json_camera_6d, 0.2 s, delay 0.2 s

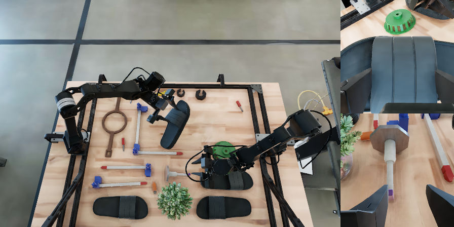R 107 246 976, -82 22 53, 4 -90 43, 38. L 12 9 999, 74 57 36, -56 81 -16, 62. Camera 1054, 0 -43 -90
{"right": {"position": [0.107, 0.246, 0.976], "rotation": [-0.570, -0.376, -0.730, 0.040, -0.901, 0.433], "gripper": 0.038}, "left": {"position": [0.012, 0.009, 0.999], "rotation": [0.381, 0.085, -0.921, -0.559, 0.815, -0.157], "gripper": 0.062}}

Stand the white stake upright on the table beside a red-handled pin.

{"right": {"position": [0.103, 0.267, 0.973], "rotation": [-0.581, -0.359, -0.731, 0.030, -0.906, 0.421], "gripper": 0.038}, "left": {"position": [-0.008, 0.031, 0.999], "rotation": [0.776, -0.157, -0.611, -0.248, 0.815, -0.523], "gripper": 0.021}}
